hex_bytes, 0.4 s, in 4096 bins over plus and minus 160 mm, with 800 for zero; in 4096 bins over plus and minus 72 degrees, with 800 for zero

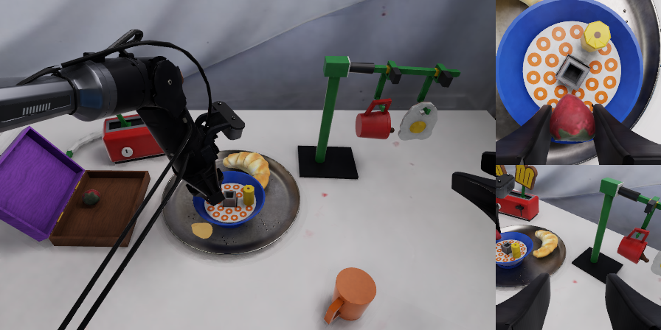R 242 250 250, -48 32 81, 84 -10 53, 41. L -68 409 378, 23 97 11, 48 -1 -88, 29. Camera 497, -1 68 73, 100 1 0

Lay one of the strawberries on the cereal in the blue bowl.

8008008008008008009317E18098507FE800804C57
